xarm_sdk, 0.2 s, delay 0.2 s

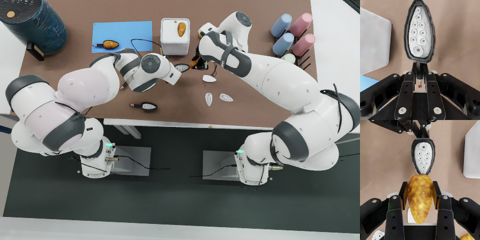R 389 -80 146, -4 43 -90, 100 8 0, 39. L 384 39 73, 38 -15 -91, -92 -19 -36, 15. Camera -142 -28 1145, 24 1 -97, 4 -100 0
right.set_servo_cartesian([389.0, -80.0, 146.4, -179.8, -25.9, 94.7])
right.set_gripper_position(382)
left.set_servo_cartesian([384.1, 39.1, 73.0, -158.7, -12.1, -83.2])
left.set_gripper_position(147)

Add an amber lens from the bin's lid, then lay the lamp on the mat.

right.set_servo_cartesian([391.8, -28.8, 139.7, -180.1, -13.4, 95.2])
right.set_gripper_position(0)
left.set_servo_cartesian([384.2, 39.1, 73.0, -158.6, -12.2, -83.2])
left.set_gripper_position(0)
